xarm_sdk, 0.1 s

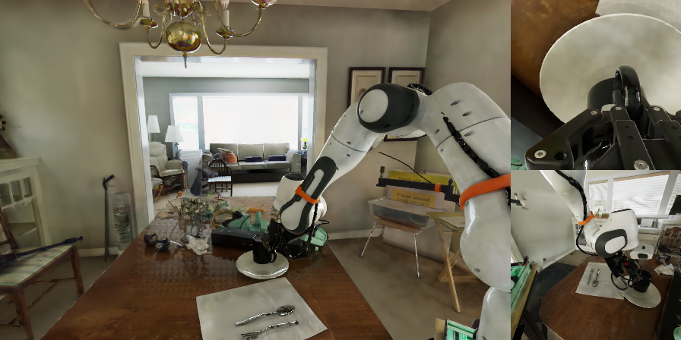R 642 -220 105, 32 -8 -94, 23 97 0, 16. Camera 127 535 605, 61 -77 -18, -79 -62 0
arm.set_servo_cartesian([641.6, -219.6, 104.8, -179.7, 19.3, 167.0])
arm.set_gripper_position(152)

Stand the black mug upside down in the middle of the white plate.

arm.set_servo_cartesian([641.1, -218.5, 72.5, -179.9, 19.8, 166.5])
arm.set_gripper_position(2)
